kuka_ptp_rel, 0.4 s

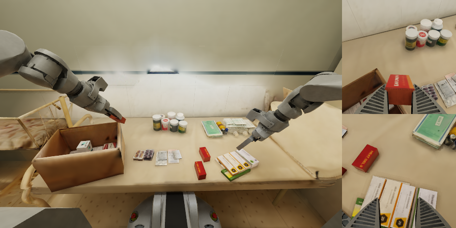R joints 38 -80 -132 -103 69 -51 25, 288 -372 145, 33 22 -92, 59 -80 2, 66. L joints 39 79 21 -114 -124 73 41, 323 304 303, 62 -17 -77, -30 -95 -4, 44. Base. Camera -243 23 604, 89 0 -45, 0 -100 0

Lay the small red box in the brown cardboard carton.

R: PTP_REL {A1 -9.44, A2 9.00, A3 1.19, A4 18.11, A5 10.48, A6 -1.99, A7 -4.83}
R: GRIP(69.0)
L: PTP_REL {A1 -0.09, A2 3.25, A3 5.87, A4 7.18, A5 -7.27, A6 -8.79, A7 11.34}
L: GRIP(41.9)
